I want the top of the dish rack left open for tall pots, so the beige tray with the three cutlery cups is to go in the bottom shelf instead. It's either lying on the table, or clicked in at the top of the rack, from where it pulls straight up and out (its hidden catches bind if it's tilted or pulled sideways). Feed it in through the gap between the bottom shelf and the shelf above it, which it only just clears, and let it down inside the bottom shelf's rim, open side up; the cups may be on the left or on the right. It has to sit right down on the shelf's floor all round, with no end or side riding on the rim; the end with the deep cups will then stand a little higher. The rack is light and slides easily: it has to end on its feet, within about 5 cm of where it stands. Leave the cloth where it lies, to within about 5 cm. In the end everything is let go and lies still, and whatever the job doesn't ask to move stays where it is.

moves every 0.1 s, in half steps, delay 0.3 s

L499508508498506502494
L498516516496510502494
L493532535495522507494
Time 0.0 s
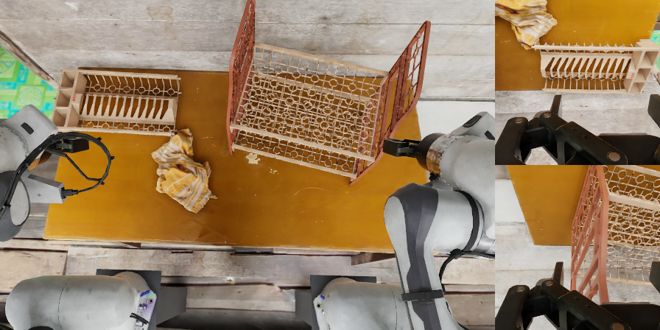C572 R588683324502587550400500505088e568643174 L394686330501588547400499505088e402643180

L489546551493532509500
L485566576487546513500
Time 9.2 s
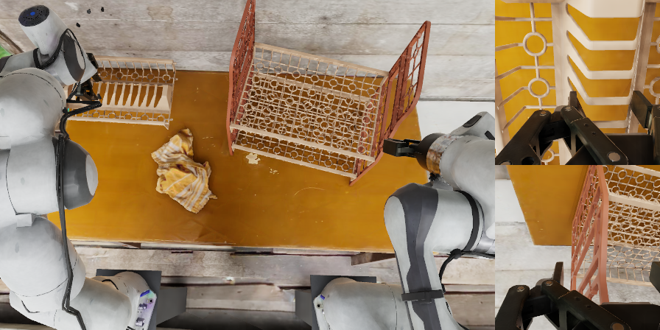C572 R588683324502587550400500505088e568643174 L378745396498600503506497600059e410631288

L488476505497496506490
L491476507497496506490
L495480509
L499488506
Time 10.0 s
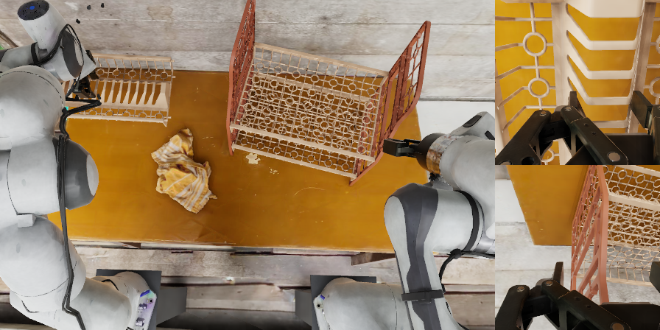C572 R588683324502587550400500505088e568643174 L377743396496600502504498600059e410631288

hold
hold
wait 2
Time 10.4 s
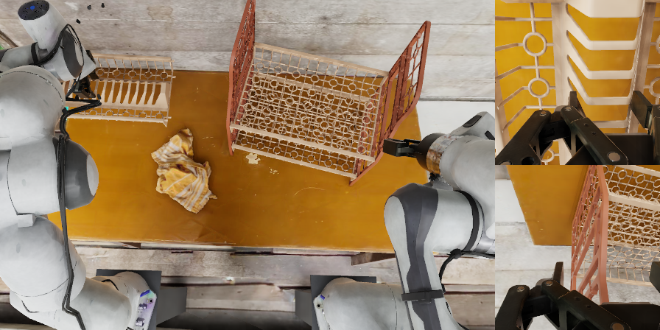C572 R588683324502587550400500505088e568643174 L377743396496600502504498600059e410631288

hold
hold
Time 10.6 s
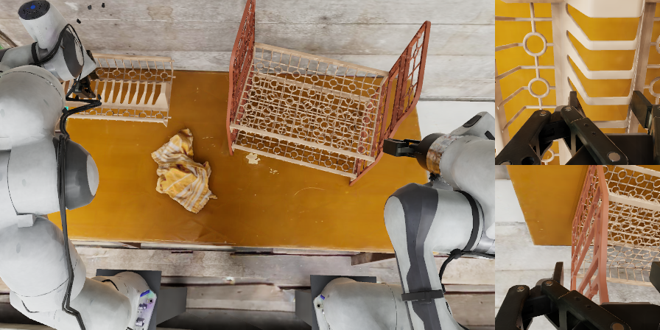C572 R588683324502587550400500505088e568643174 L377742396495600502504499600059e410631288

hold
hold
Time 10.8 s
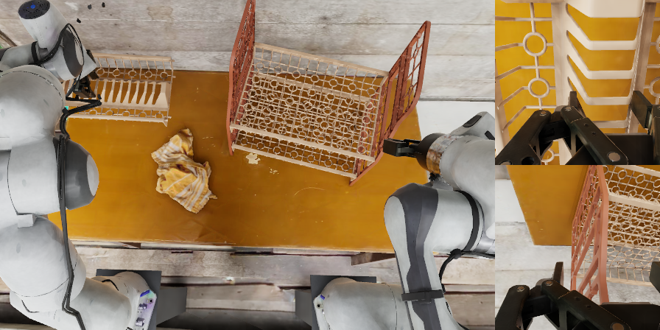C572 R588683324502587550400500505088e568643174 L377742396495600502504499600059e410631288

R500500500500500500460 L503502490500506500490
R500500500500500500460 L510502479500510500490
R500500500500500500460 L524502454500522500490
R500500500500500500468 L539500428500532498490
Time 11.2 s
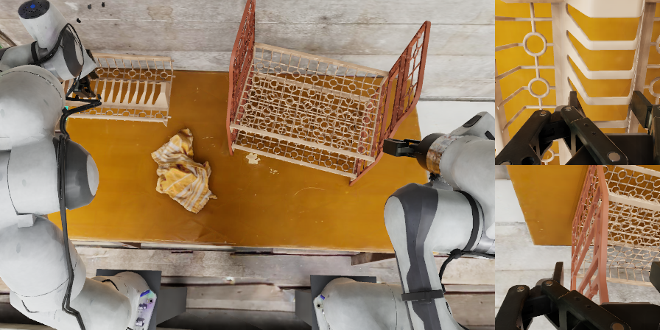C572 R588683324502587550400500505088e568643174 L377742396495600502504499600059e410631288

R500500500500500500483 L558498396502542496490
R500500500500500500492 L573492375503548494490
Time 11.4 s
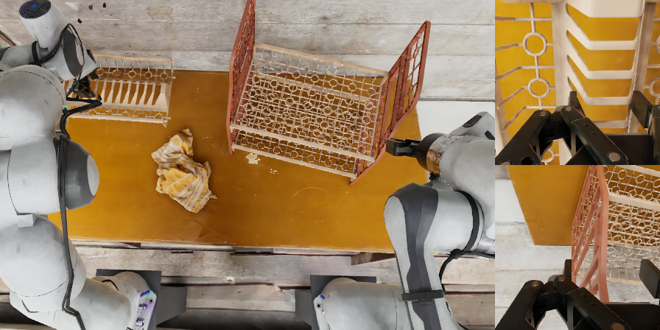C572 R588683324502587550400500505056e568643174 L377742395494600501507500600059e410630288

R491504493500496496500 L589490357505550491490
R483506486499492494500 L600488348505550489490
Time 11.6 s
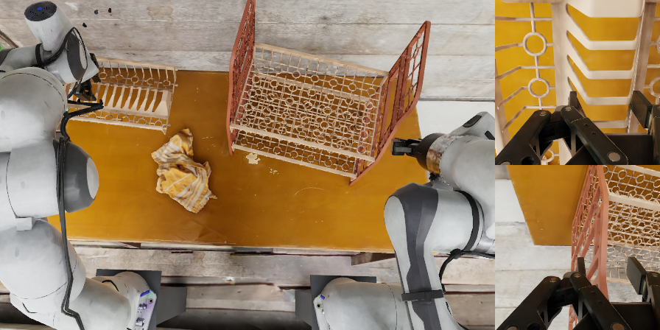C572 R588683324502587550400500505040e568643174 L380743391492600499515502599059e410628285

R463516467499482486500 L614488347505546489490
R443520449498474480500 L624490348505542489490
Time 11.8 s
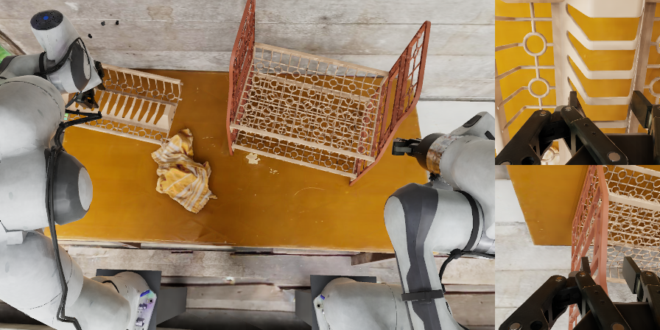C572 R588683324502587550400500505039e568643174 L384743383492600499526503597059e409625278

R419528425499464472500 L633490351507536489490
R405532407503456466500 L637490354507528491490
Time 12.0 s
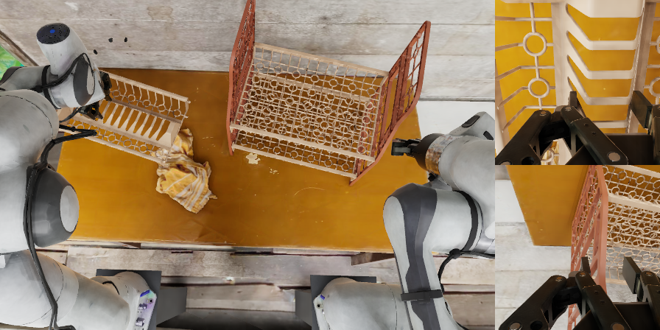C572 R587684324503587549400502502039e568643174 L390743373492600499536504593059e407621270

R397536393504452461500 L643490360507520491490
R397538387506450459500 L648490365507514493490
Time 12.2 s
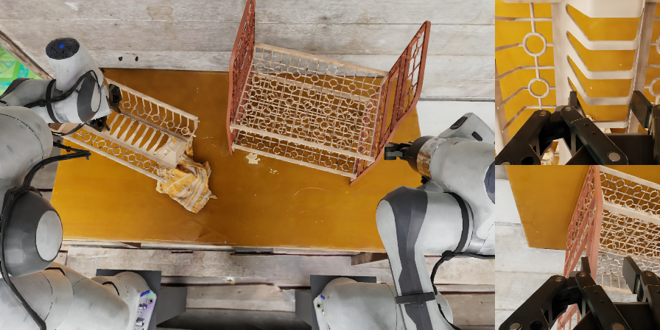C572 R581687321503588547400506495039e569646172 L399743363493600498545504589059e404618261

R399540389506448457500 L651490373507508493490
R401542393508448457500 L651490379508504495490
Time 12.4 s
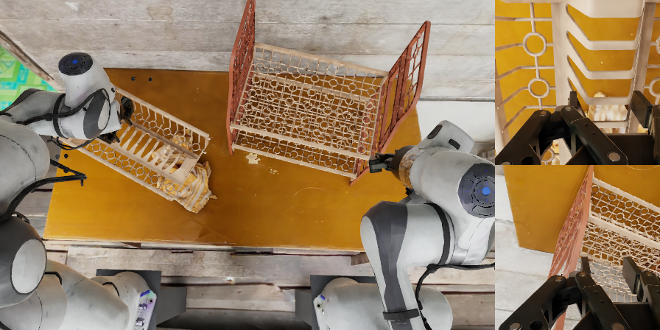C572 R575689317504589546402512486039e570651168 L406743356494600498548504587059e402617255

R402544397506448459500 L652492387508500495490
R400544399504448461500e653618506 L652492391508496495490
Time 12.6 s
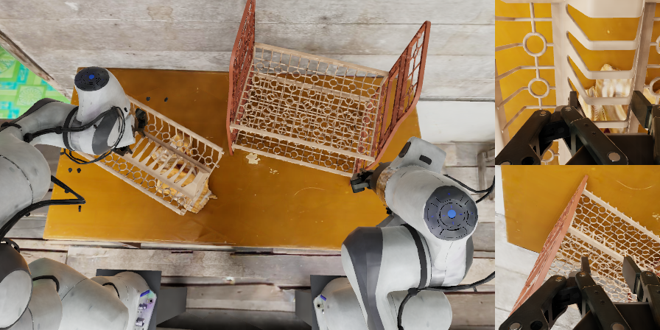C572 R565692307508589545408524470039e577663162 L420743345495600498551504586059e399616247

R398546401503446464500e660582531 L653492399506494495490
R394546402501446466500 L658494405503490494490
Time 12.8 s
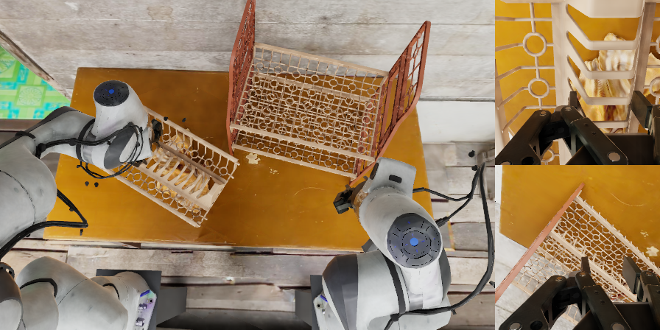C572 R557695299513587547416534459039e585672159 L432743337495600499551503586059e399616242

R392550404505452467500 L662494410503488494490
R393554408507456465500e613472572 L663496416501486494490
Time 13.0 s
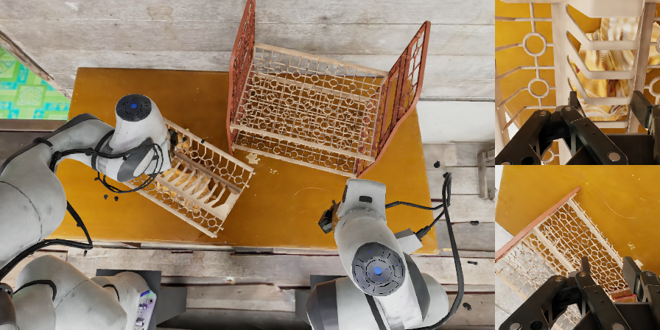C572 R551698294515586548424541450039e592676160 L440742332494600500551503586059e399616240

R396562417516464460500e579440569 L668496426501486494490
R394572424522470458500 L673498439499486494490
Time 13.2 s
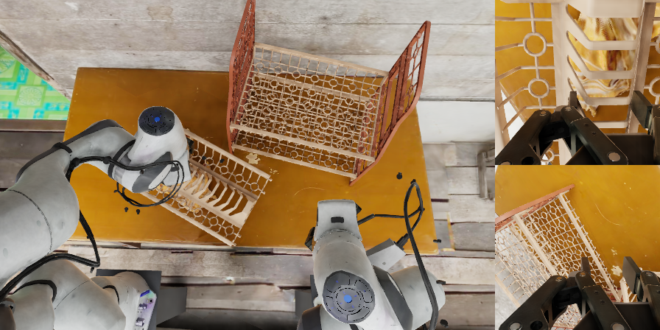C572 R540702285516584551439549438039e606679165 L455742324494600501548502588059e400616239

R393582436534478459500 L678504451497488494490
R392586444542484458500 L683508459495488494490
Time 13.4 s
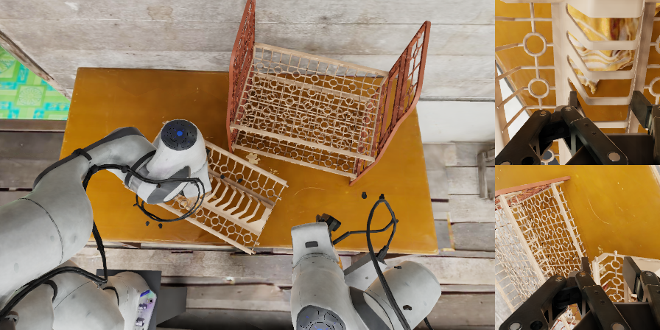C572 R533705279518580557452558434039e613678169 L466741317494600503545500589059e402616238

R397588455553494461500 L678512465494490497490
R402590463557500464500 L670514470492492497490
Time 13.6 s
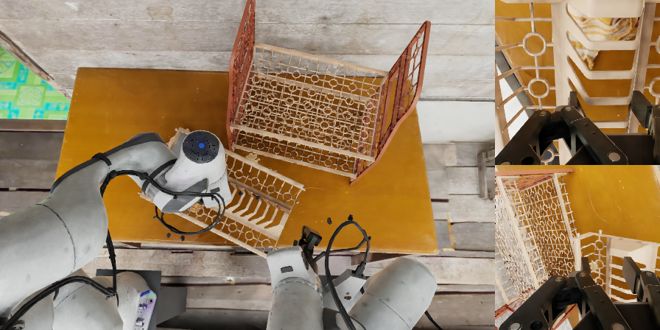C572 R526710274522572566463568437039e616673172 L478740313495600504542498591059e405616240

R409592472559504468500 L646512476492494499490
R414588480561508470500 L625510480492496499490
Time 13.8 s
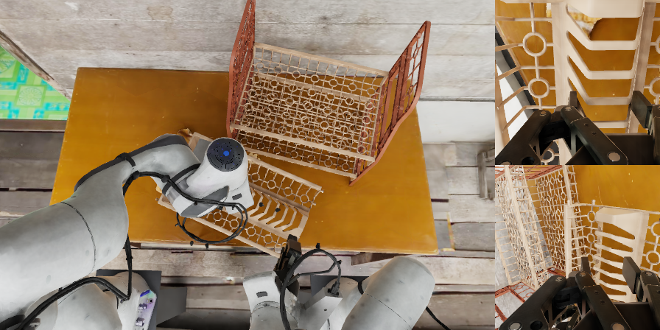C572 R519715271526559577473581447039e612668172 L490740310496600505540498592059e411616244

R423576489558508474500 L593508485494496499490
R427560495556508477500 L567504488
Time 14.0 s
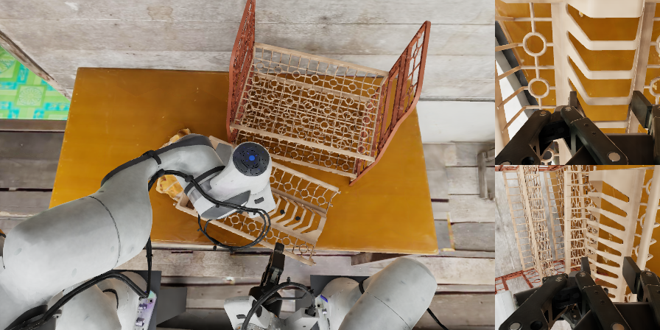C572 R513722268529543586481590462039e602665168 L502741308496600504539498592059e417617248

R440540498548506481500 L541502490
R450520499547504486500 L523500492
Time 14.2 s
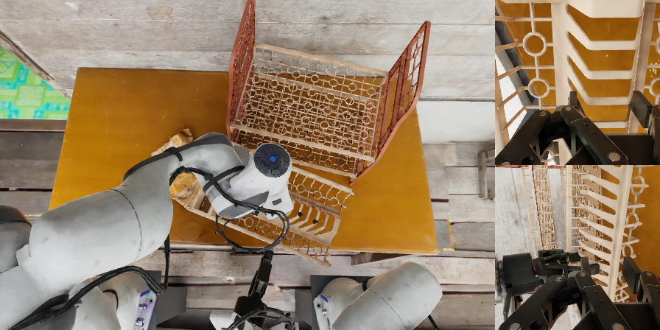C572 R508730267533527590487596476039e589667162 L509741307496600502538499593059e422618252

R462500500539502490500 L513498493
R470490503533500493500 L509498493
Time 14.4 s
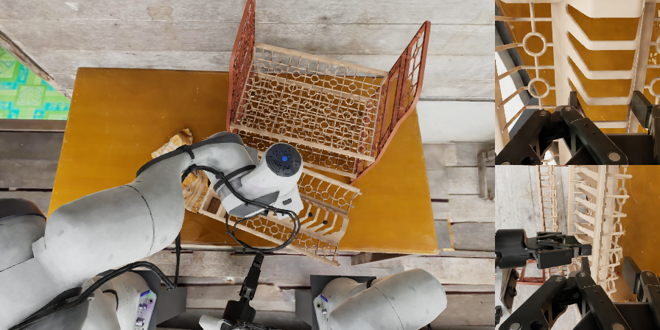C572 R504735266535519592492598483039e580670159 L512742307496600502537500593059e424619253

R480482504526498496500 L509498491
R487478507520498498500 L507500491
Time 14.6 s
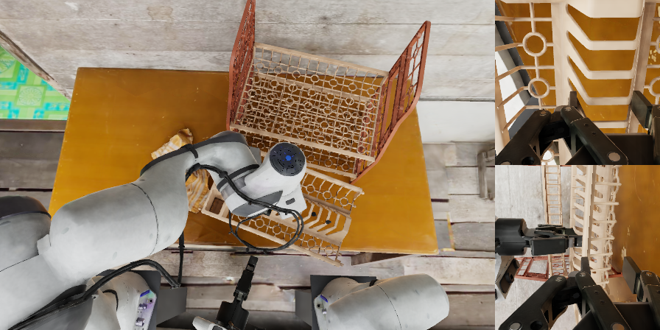C572 R501740265538508592496600493039e571676156 L513742307496600502537500593059e425619254

R491476507516498500500 L505500493
R493478509512500501500 L504500498
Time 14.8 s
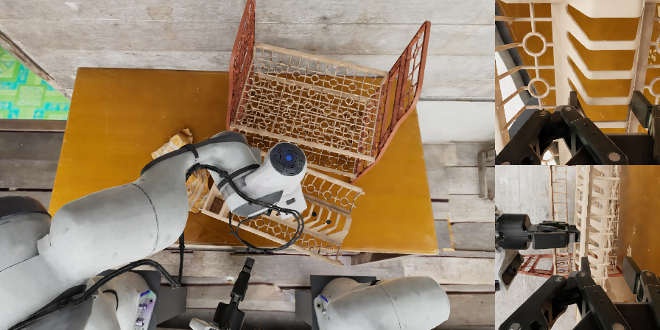C572 R499740265538503593498600497039e569680155 L514742307496600502537500593059e425619254

R495478507512500501500
R495480507512500501500
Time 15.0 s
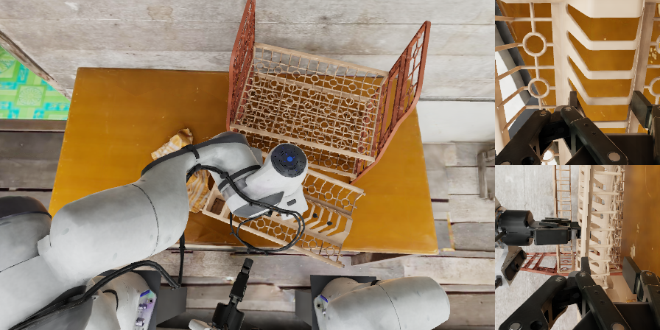C572 R499740265537502593498600499039e569682155 L514742306496600502537500593059e425619254

R495480507510500501500
R495480509510500501500
